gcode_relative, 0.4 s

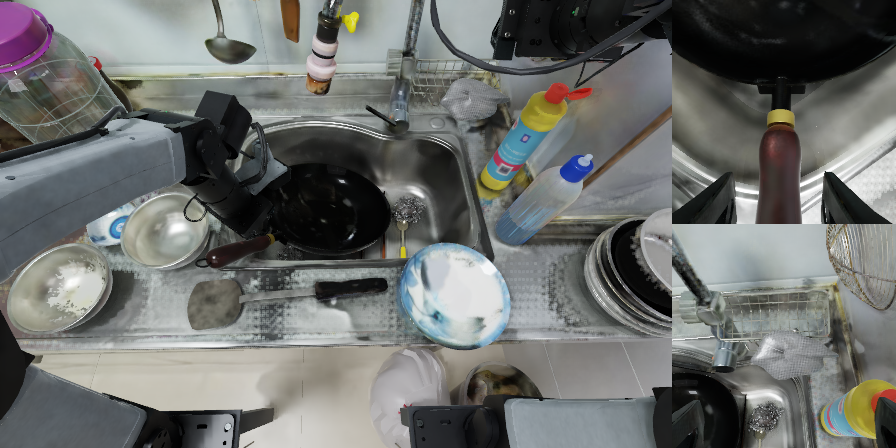R 445 -267 511, 77 -5 -63, -6 -100 0, 85. L 327 122 254, 12 -14 -98, -62 -78 4, 43. Camera 54 -16 754, 47 -1 -88, -2 -100 0

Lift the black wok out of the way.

T1 G91 G1 X-0.1 Y-0.2 Z-0.1 A0.0 B0.0 C0.0 S84.0
T2 G91 G1 X-0.4 Y-0.1 Z-0.7 A0.0 B0.0 C0.0 S43.0
